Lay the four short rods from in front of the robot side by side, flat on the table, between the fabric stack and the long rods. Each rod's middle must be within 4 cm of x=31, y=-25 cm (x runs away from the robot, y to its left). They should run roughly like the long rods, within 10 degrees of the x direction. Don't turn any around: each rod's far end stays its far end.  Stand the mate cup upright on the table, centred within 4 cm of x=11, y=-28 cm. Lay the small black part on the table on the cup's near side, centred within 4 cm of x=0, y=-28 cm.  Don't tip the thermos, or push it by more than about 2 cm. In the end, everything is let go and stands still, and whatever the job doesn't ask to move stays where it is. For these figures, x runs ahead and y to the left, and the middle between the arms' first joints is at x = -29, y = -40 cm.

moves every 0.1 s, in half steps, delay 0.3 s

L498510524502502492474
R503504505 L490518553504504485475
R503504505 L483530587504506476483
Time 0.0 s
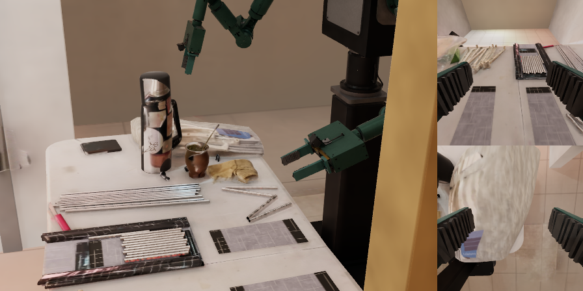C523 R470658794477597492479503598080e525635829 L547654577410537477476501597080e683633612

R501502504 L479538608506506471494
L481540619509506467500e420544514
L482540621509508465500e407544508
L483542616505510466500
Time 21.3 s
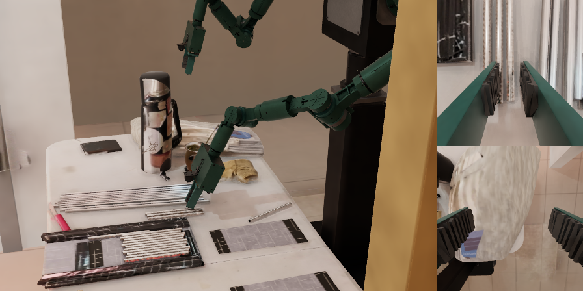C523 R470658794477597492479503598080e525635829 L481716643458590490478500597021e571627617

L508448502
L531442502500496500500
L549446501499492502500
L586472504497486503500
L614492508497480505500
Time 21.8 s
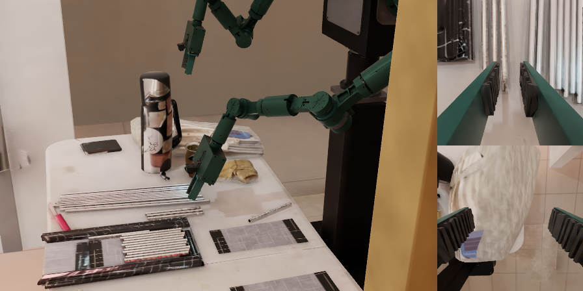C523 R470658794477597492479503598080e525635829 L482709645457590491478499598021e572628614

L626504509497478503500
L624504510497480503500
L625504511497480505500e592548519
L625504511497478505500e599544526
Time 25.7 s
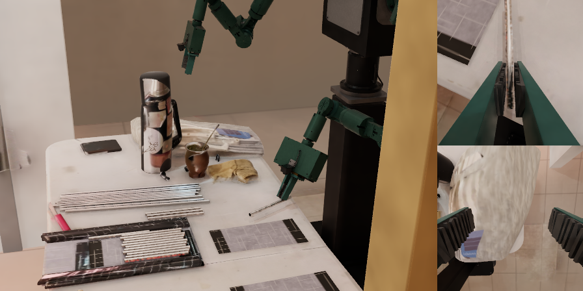C523 R470658794477597492479503598080e525635829 L549712648458584467438500579009e616649614

L372498499502522499491
L372498497503522497491
L372498497503522497491
L372498499502522499491e429464510
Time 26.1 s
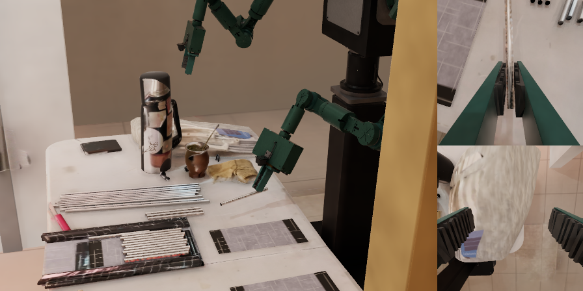C523 R470658794477597492479503598080e525635829 L528706648455585474450500587009e602645612

L374498499501522498492e431460519
L376498500503522497492
L389500503503520497492
L406506502502516499492
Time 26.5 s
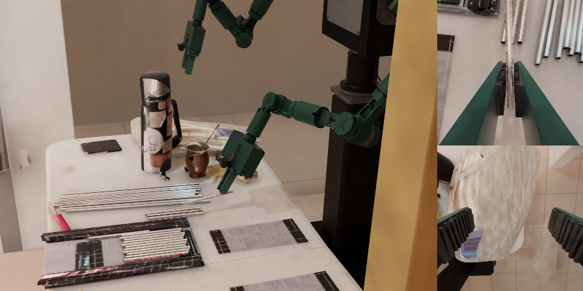C523 R470658794477597492479503598080e525635829 L502707646454587482465501594009e586638611

L447522504502508501492
L479536501
L497538503
L499532502
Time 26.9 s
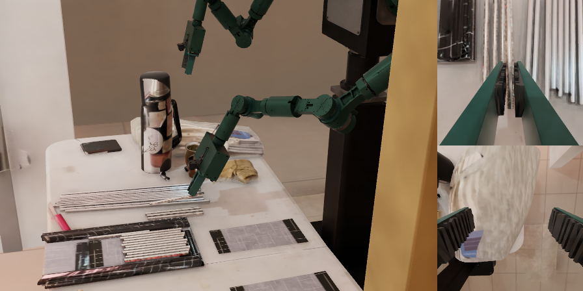C523 R470658794477597492479503598080e525635829 L481709646453588489478500598008e574629616

L499516502
hold
hold
hold
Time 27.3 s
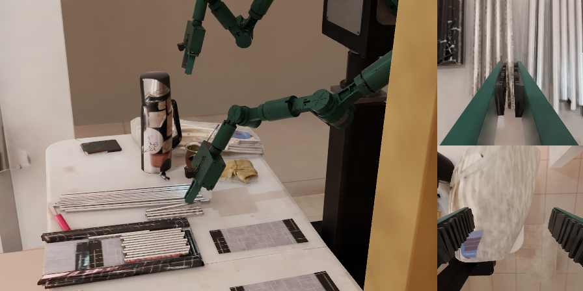C523 R470658794477597492479503598080e525635829 L479716647453588490479500598008e573628621

R509504482503482505460 L500500500500500500514
R520506464506462510460 L500500500500500500513
R524508457505454512461 L500500500500500500508
R524510457505454512472
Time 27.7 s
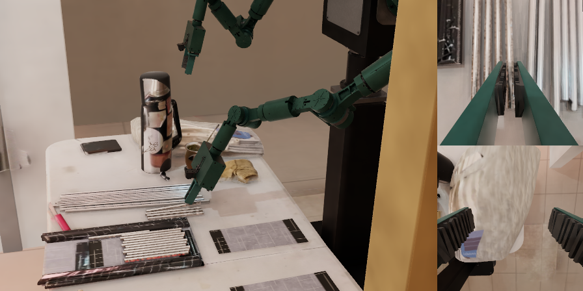C523 R470659794476597492476502597075e525635829 L479716647453588490479500598010e573628622

R524510459507456512484
R522508458507456512494
R520510456505454512500e503494528 L504474501
R520510456505454512500e500492529 L510450503
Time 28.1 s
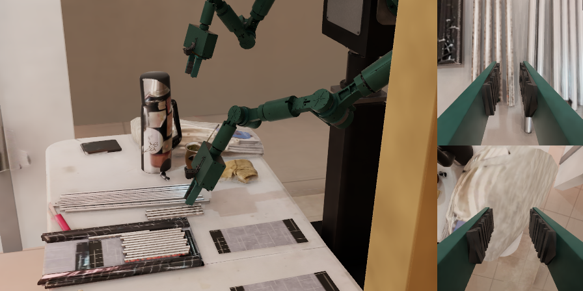C523 R475660785472595487447495584036e528637831 L479716647453588490478500598021e573628621

R520510458507454512500 L516438494
R518510455507456512500 L521436483e502506440
R516510455505456512500 L541442457499498504500e522520419
R516512455505454512500 L557448435497498510500
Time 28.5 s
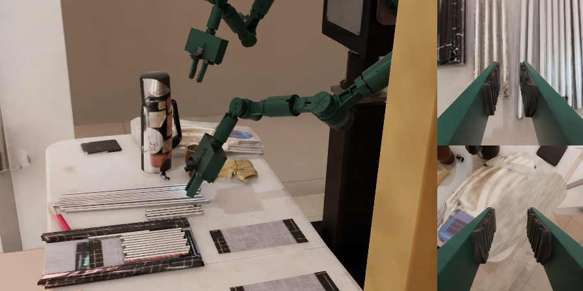C523 R479662775468593481422486561032e529636836 L481709648453588491479499598021e574629616

R514512454505454512500 L571462413495496511500
R512512454507454512500e484484512 L576466409495496511500
R511512453507456514500e481482509 L579468407495498511500
R511512453505456514500 L577468407497498512500
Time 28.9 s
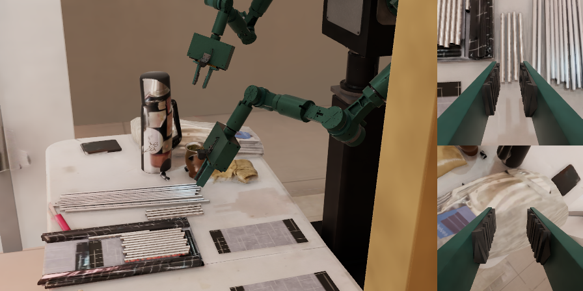C523 R484665766467591474408476531032e528634839 L490696639449585489478499598021e580633600

R511512451505454512500 L577468407497496512500e598516421
R510514449505454512500 L579468407497496512500e602510428
R506514448505456512500 L574472416497498510500
R506514448507456512500 L567474421495498509500
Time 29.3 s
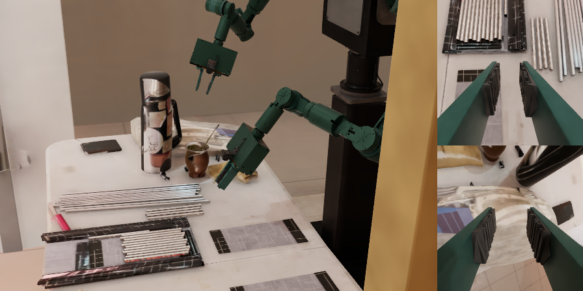C523 R486668754469589466407465493032e525631840 L508687618441579486476499597021e600638579

R506514446507456512500 L548480445497498505500
R504514445505456512500e474484481 L531488463499498504500
R502516445505454512500e474482481 L513494483
R502516447505454512500 L505500495
